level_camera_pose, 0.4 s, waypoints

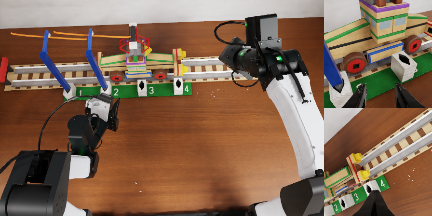R 190 648 416, -15 79 59, 81 44 -39, 0. L -159 798 349, 34 26 90, 93 1 -36, 30. Camera 899, 0 93 37, 100 0 0
R547662354485579559581544461000 L460699337534526590593501464030

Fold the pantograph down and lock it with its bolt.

R512657366463568563560569460000 L472683357550506586586500450030
